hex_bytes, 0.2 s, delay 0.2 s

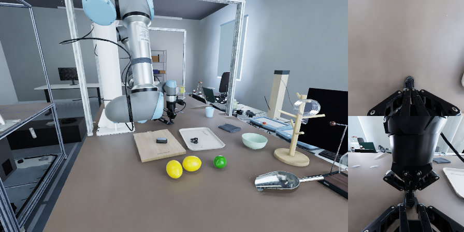R -47 448 1228, 73 57 37, 45 1 -89, 29. L -22 446 1241, 0 100 0, 47 0 -88, 0. Camera 464, 0 31 95, 100 0 0

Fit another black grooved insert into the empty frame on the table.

800800800800800800FFA8067F176D8008008009BF
